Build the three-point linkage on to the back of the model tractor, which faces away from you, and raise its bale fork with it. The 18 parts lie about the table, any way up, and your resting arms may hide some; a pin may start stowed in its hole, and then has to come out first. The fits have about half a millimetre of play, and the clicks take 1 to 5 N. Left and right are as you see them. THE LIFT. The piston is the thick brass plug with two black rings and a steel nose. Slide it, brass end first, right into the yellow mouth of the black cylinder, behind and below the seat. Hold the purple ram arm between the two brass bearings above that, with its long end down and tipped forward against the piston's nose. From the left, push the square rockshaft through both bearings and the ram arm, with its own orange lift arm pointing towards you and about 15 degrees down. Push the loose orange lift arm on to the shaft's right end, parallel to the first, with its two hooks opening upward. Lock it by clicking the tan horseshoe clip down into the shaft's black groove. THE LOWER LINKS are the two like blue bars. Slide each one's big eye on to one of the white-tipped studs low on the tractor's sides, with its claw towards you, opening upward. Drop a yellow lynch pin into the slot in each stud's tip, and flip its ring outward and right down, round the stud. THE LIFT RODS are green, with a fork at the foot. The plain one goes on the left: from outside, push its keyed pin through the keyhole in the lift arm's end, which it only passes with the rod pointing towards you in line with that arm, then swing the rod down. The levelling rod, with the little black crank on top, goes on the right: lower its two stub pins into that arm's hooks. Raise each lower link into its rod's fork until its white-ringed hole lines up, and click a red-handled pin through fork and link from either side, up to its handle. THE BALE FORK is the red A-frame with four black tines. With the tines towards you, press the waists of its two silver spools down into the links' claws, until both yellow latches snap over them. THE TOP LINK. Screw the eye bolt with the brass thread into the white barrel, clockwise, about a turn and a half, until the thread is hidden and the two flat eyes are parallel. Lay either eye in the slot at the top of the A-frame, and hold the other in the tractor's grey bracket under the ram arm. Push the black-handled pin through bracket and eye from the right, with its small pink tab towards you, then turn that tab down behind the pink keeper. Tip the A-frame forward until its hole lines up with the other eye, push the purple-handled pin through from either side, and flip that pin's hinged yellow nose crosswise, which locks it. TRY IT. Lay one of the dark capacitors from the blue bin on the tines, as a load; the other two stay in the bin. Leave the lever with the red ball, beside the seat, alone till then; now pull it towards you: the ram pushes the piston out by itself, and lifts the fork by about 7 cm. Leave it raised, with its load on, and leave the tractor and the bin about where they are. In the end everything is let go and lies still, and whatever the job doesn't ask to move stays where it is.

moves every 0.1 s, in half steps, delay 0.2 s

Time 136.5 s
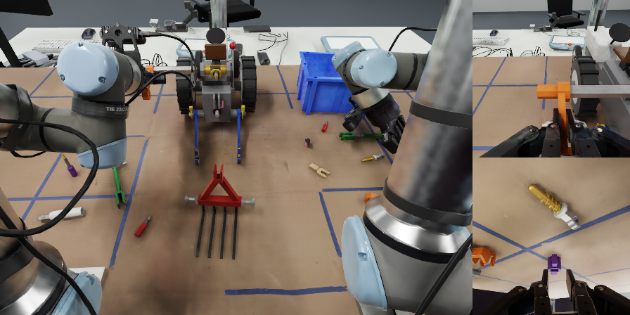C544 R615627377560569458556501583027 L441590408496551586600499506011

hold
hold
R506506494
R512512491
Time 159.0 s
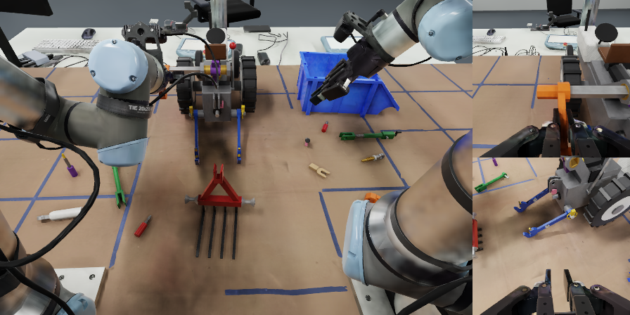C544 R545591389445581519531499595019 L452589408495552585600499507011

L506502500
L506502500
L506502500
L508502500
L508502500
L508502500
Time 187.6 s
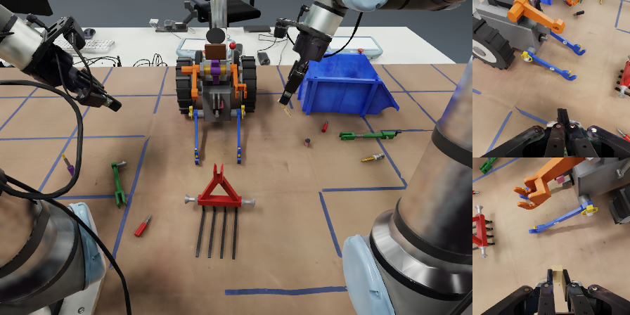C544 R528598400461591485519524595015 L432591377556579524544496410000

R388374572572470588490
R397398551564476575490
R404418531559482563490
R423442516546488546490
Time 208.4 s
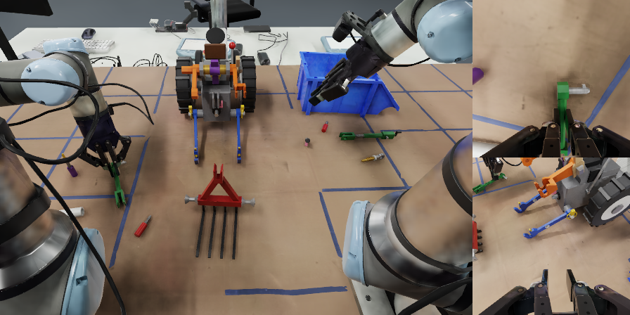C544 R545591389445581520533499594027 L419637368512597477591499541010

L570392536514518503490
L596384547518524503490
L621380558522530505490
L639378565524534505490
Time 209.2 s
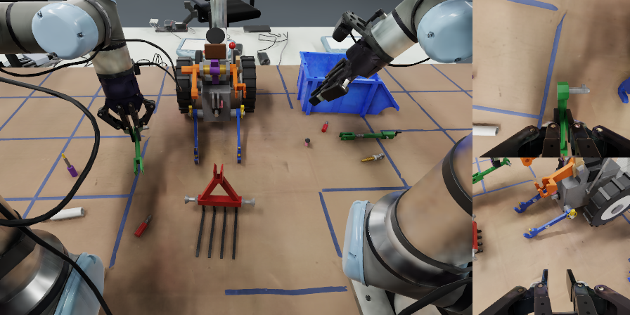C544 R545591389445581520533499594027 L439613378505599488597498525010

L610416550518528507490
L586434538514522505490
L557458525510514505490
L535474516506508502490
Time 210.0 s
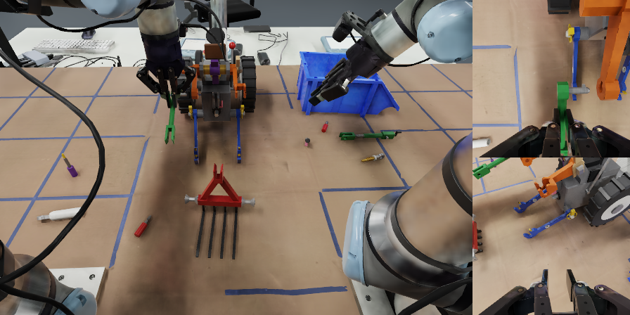C544 R545591389445581520533499594027 L460596388500600500600500505010

hold
hold
hold
hold
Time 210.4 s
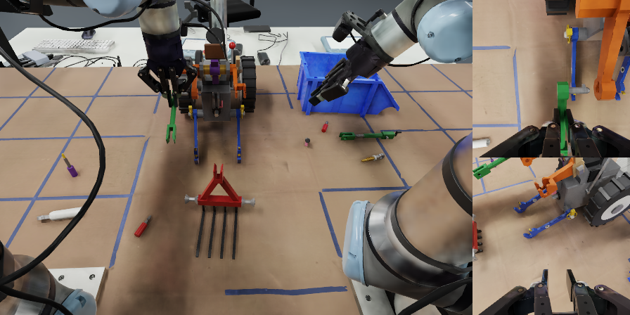C544 R545591389445581520533499594027 L461596388500600500600500505010

hold
L500500500
L502498500
L504498500
L506498500
L508498500498500498490
L508498500
L508498500
L508500500
L508500500
L508500500
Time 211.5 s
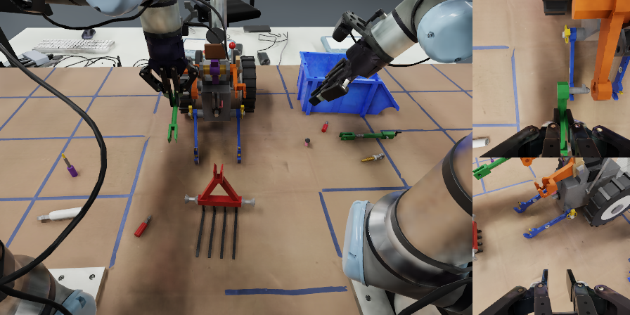C544 R545591389445581520533499594027 L462595388501600500600499505010

L508500500
L506500500
L506500500
L508500500
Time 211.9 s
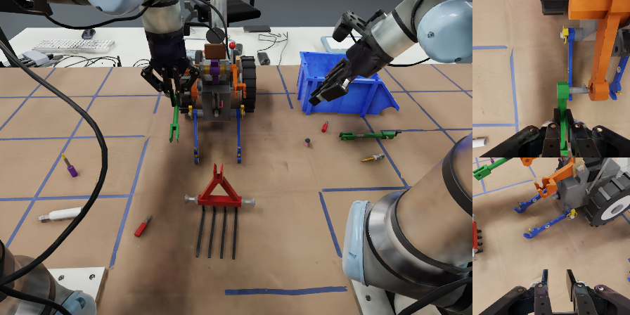C544 R545591389445581520533499594027 L463595388501600500600499505010

L506500500
L508500500
L508500500
L506500500
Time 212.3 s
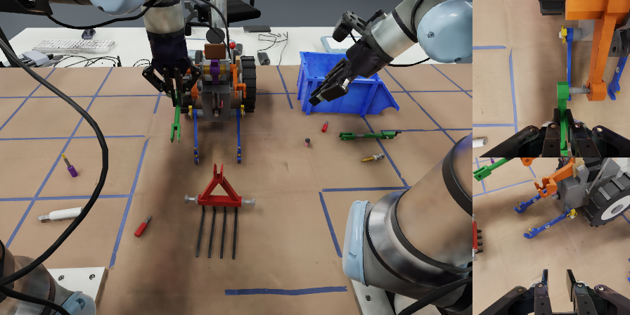C544 R545591389445581520533499594027 L463595388501600500600499505010

L506500500
L506500500
L506500500
L506500500
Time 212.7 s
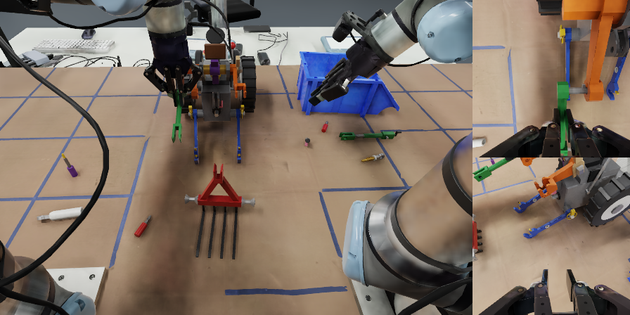C544 R545591389445581520533499594027 L464595388501600500600499505010

L506500500
L504500500
hold
hold
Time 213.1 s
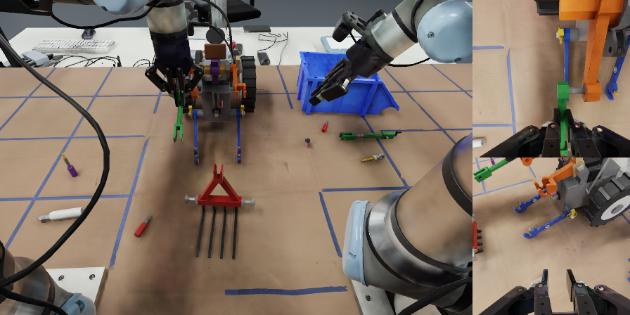C544 R545591389445581520533499594027 L465596388501600500600499505010

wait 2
L504500500
L510500501
L516500501
L522500501
L522500501
L522500499
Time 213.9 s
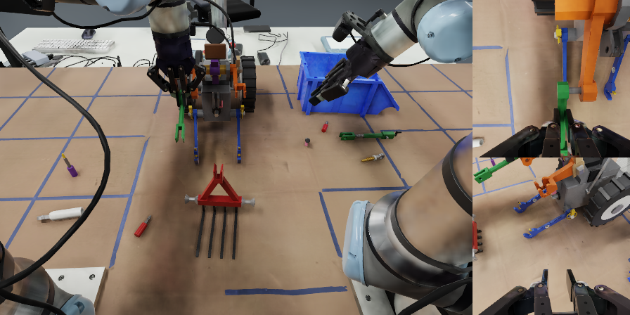C544 R545591389445581520533499594027 L466596388501600500600499505010

L518500499
L516500501
L510500501
L506500500
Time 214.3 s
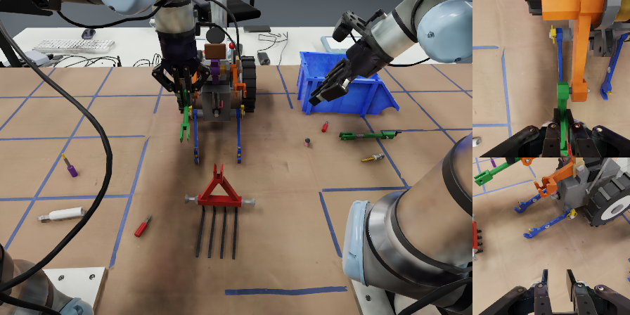C544 R545591389445581520533499594027 L469595388501600500600499505010

hold
hold
hold
hold
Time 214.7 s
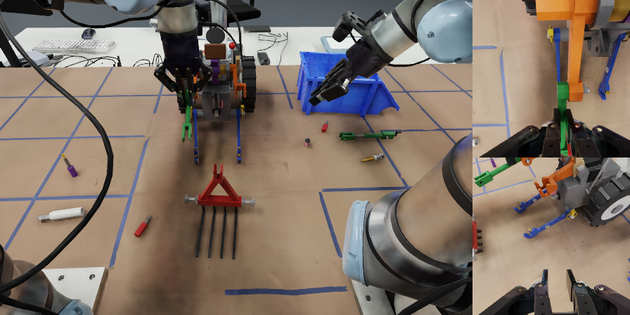C544 R545591389445581520533499594027 L470595388501600500600499505010

L500502500506500500490
L500504502512500501490
L500506502520500501490
L500506502528500501490
L500508502532500502490
L500508504536500502490
L498510504540500502490
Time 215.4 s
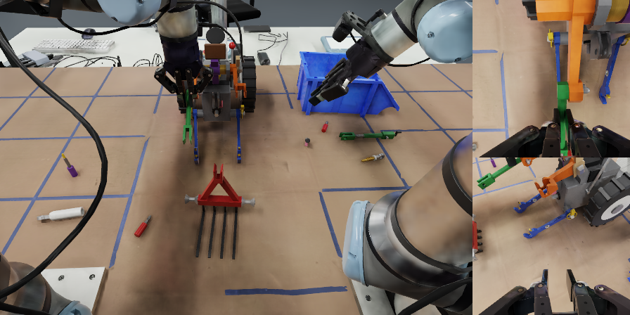C544 R545591389445581520533499594027 L470596389500600507600499505010

L498510506542500502490
L498510506546500502490
L498510508548498502490
L498510508550498503490
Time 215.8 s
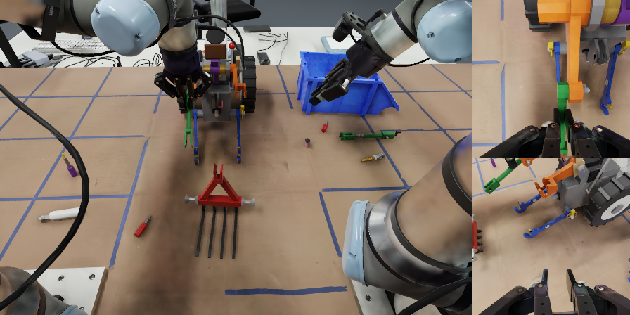C544 R545591389445581520533499594027 L470598389500598522600499505010

L500508508552498503490
L499508510552500503490
L499508510554500503490
L497508512554500503490
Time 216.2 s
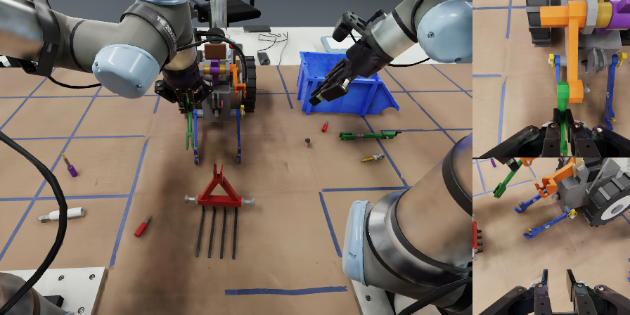C544 R545591389445581520533499594027 L470599390498591541600500505010

L497508512554500503490
L497506512554500503490
L497506512554500503490
L497504512552500503490
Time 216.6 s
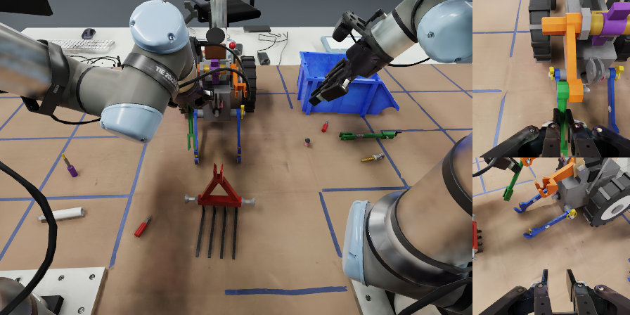C544 R545591389445581520533499594027 L470601392497580560600500505010

L497504512552500503490
L497504512552500503490
L497502512554500503490
L497502512552500503490
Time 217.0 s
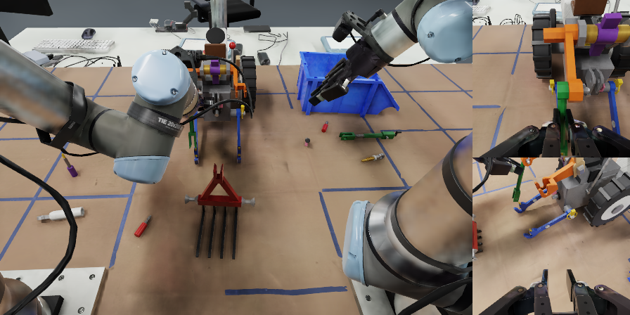C544 R545591389445581520533499594027 L469602394496564576600500505010

L497502512552500503490
L497500512548500502490
L497500510546500502490
L495500510540500502490
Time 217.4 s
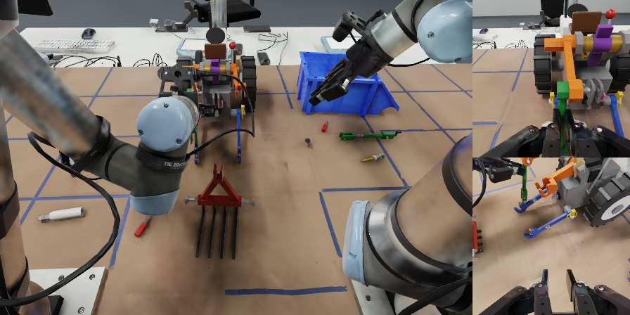C544 R545591389445581520533499594027 L469602396496546589600500505010

L496500508536500502490
L496500506526500501490
L496500502518498501490
L498500502510498501490
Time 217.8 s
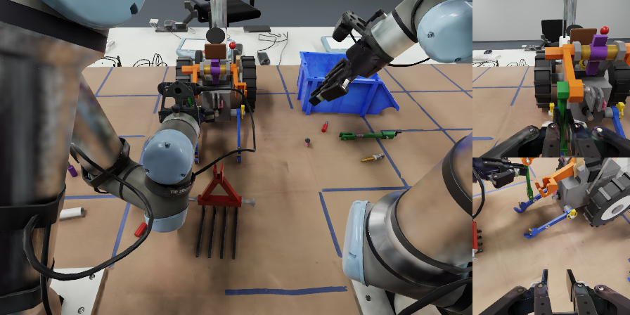C544 R545591389445581520533499594027 L469602397496530595600500504010

hold
hold
hold
L498500498500500500514
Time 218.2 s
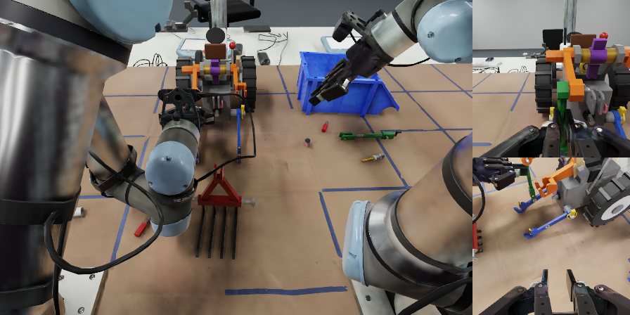C544 R545591389445581520533499594027 L469602397495525597600500505010

L498500498500500500514
L498500498500500500514
L498500498500500500514
L500500500500500500508
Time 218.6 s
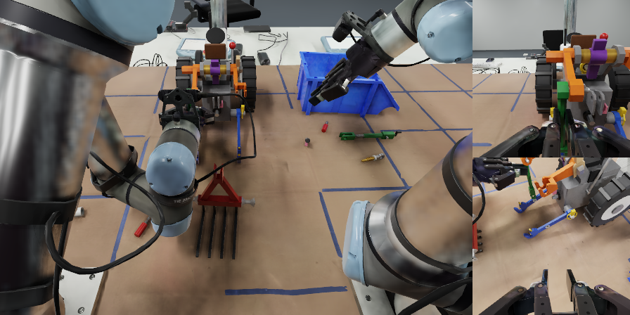C544 R545591389445581520533499594027 L469602397495524597600500505013

hold
hold
R508504502494508500500 L500498494
R518508507488516501500 L501496486
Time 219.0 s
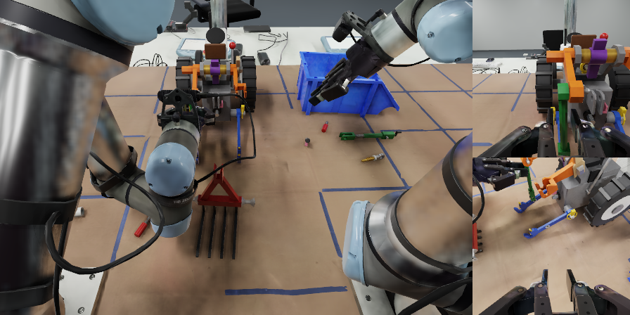C544 R545591389445581520533499594027 L469602397495524597600500505024

R539520516470540502500 L500488470496504502500
R559530525456560504500 L498478456494506502500
R584542534438588505500 L491460447484518507500
R602552541426608506500 L483444441475528513500
R616558548418624506500 L467426446463544520500
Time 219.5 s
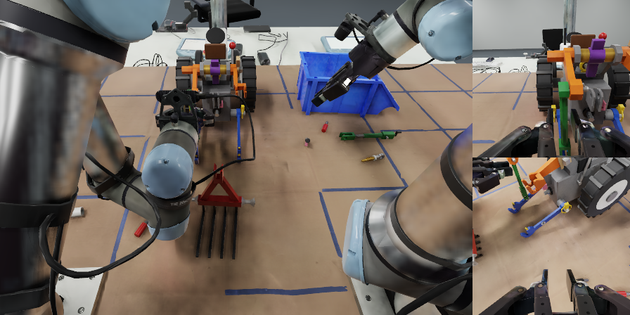C544 R548593390447583519546509588027 L469601394496526597600500504024

R624562550414634506500 L454412452453558526500
R627566553414640504500 L436420455447570527500
R629566553414644502500 L422432456442578529500
R631568553418646500500 L404460453445586525500
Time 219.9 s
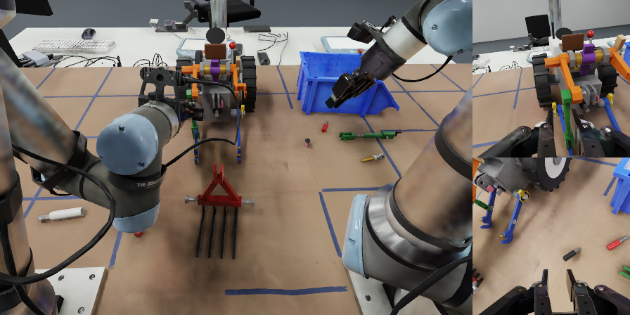C544 R561600395453587515580535549027 L465593389509539591599508487024

R632568551420648498500 L394480456445588523500
R600552539440612497500 L408490461457574516500
R602550539442614495500 L394500462457582512500
R604552541444618493500 L382504462457590510500
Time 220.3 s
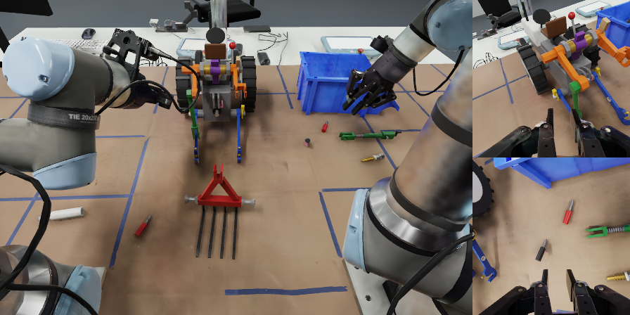C544 R576608402460591509590541482027 L456588385527561574589513457024

R614556546440632491500 L380508464460590506500
R622562548438642489500 L378510466460592504500
R618560548443638487500 L391506468466582500500
R612556544449632485500 L407502471472570499500
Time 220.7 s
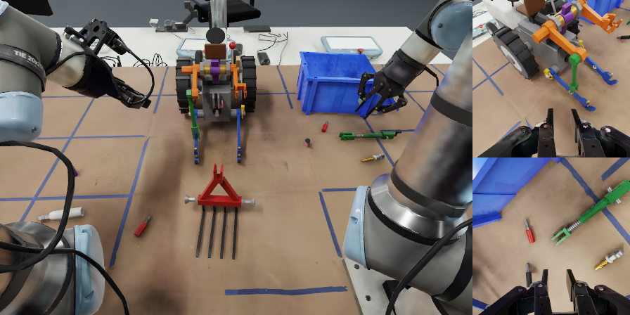C544 R589614407466594505569528433027 L444590382542574552571508430024

R590546537459606488500 L435498477480550497500
R573536528468584490500 L461496484488532495500
R549524519480556493500 L480496491494516498500
R529514512488534495500 L490498495498508498500
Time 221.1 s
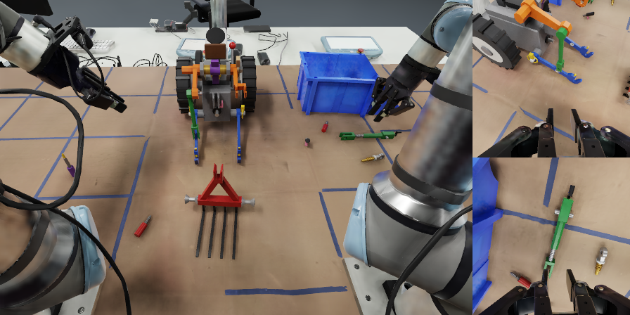C544 R602621412473596500524507403027 L433591379553580528548499412024

R518508507494518498500 L494498500
R510504505496510498500
R506502502
R504502502
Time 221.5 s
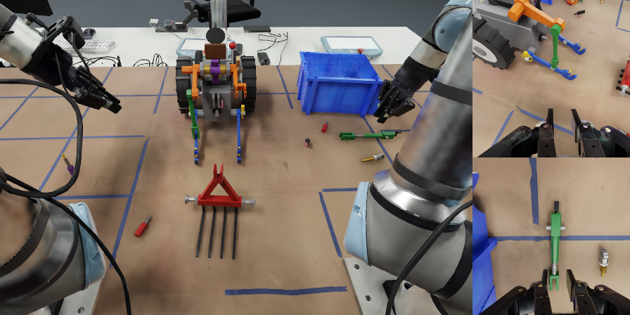C544 R606623413475597498506500400027 L431591378556580524543497410024

hold
hold
hold
hold
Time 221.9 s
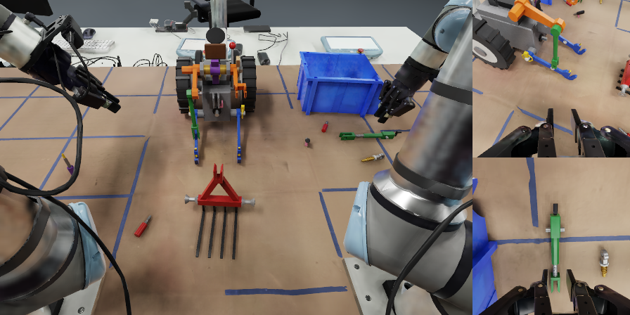C544 R607623414475597498504499400027 L431591378556579524543497410024

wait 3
R496508498
R494518498
R490540497502498502500
R484558495
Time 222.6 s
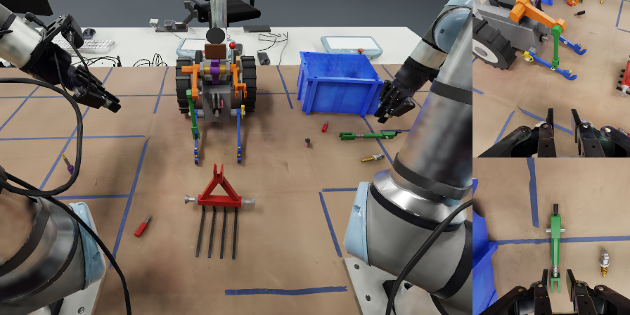C544 R607623414475597498504499400027 L431591378556579524543497410024

R482566495
R480570495502500502500
R482564497
R484560497
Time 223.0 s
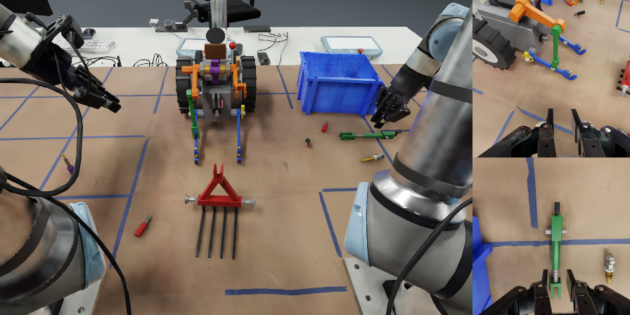C544 R605629414475597499505500400027 L431591378556579524543497410024

R486548497
R490538497
R492526498
R494516500
